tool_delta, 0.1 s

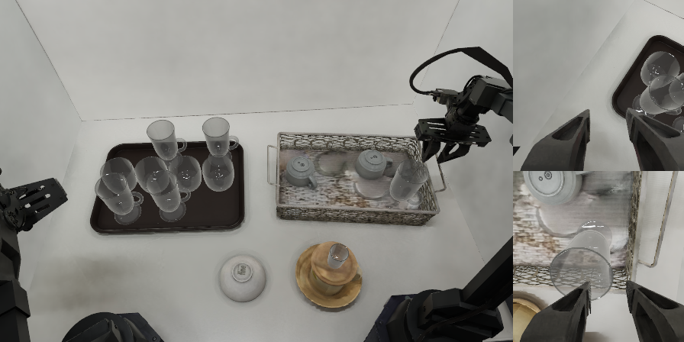R 417 647 496, -9 100 -3, 99 9 -5, 31. L -412 540 311, -40 71 58, 82 0 57, 30. Camera 832, 0 81 58, 100 0 0

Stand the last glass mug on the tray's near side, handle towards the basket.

R482502513500503531499 L500500500500500500501
